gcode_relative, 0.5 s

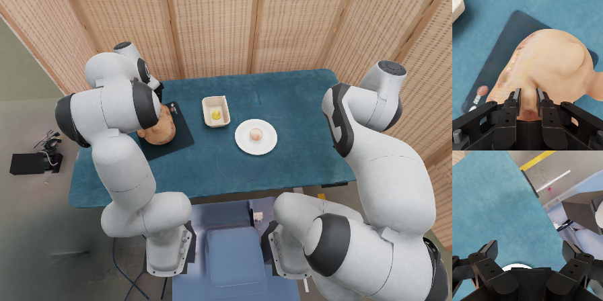R 300 -386 307, 0 0 -100, -90 43 0, 85. L 528 350 144, -14 -16 -98, -80 60 1, 20. Camera -193 20 1086, 48 0 -88, 2 -100 1

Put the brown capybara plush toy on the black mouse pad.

T2 G91 G1 X0.0 Y-0.1 Z-0.4 A0.1 B-0.1 C0.0 S0.0
